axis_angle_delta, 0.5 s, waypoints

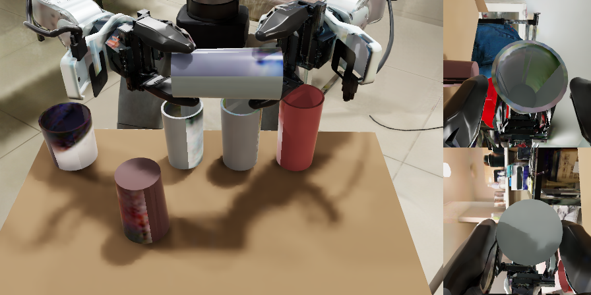R 379 -61 107, 70 72 -1, 0 -1 -100, 49. L 377 21 108, 72 -70 1, 1 2 100, 72. Camera 806 -57 374, -75 5 -66, 8 100 -1

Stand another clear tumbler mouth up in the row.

right position: 0.0 0.0 0.0; rotation: 0.26 -0.88 0.40 0.5; gripper: 0.6
left position: 0.5 -0.4 -0.2; rotation: 0.93 -0.23 0.28 1.1; gripper: 7.3
